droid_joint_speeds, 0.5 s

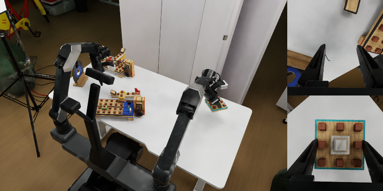R joints 1 136 -120 45 -26 35, 517 -395 137, 47 -42 -77, -66 -75 1, 77. L joints -7 116 -94 66 -3 39, 325 281 131, 6 -5 -100, -72 -69 -1, 59. Camera -457 -517 1042, 61 38 -69, 53 -85 0

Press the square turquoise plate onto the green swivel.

[0.26, -0.05, -0.23, 0.29, 0.00, 0.02, 0.62, 0.07, 0.28, -0.43, 0.30, 0.10, 0.04, 0.39]
